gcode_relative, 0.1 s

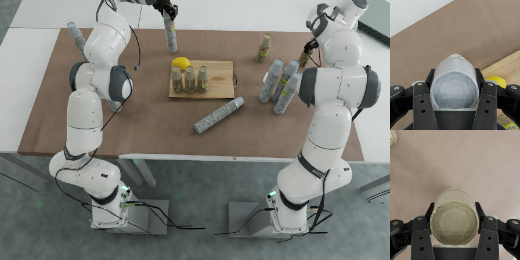R 684 -542 129, 23 14 -96, 50 -86 0, 52. L 770 163 242, 22 -12 -97, -49 -87 0, 52. Camera -272 -6 1130, 44 2 -90, 3 -100 -1

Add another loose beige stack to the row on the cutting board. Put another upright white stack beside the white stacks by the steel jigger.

T1 G91 G1 X-0.1 Y-0.2 Z0.3 A0.0 B0.0 C0.0 S50.9
T2 G91 G1 X0.1 Y0.0 Z0.6 A0.0 B0.0 C0.0 S52.0
